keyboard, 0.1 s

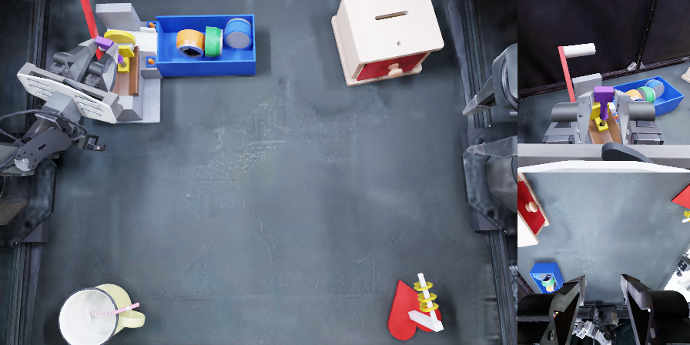R 253 454 133, -43 90 -1, 2 -1 -100, 39. L -244 584 305, 34 33 88, 94 -4 -34, 25. Camera 744, 0 98 18, 100 0 0

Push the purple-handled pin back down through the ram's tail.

L> f3 w1 x25
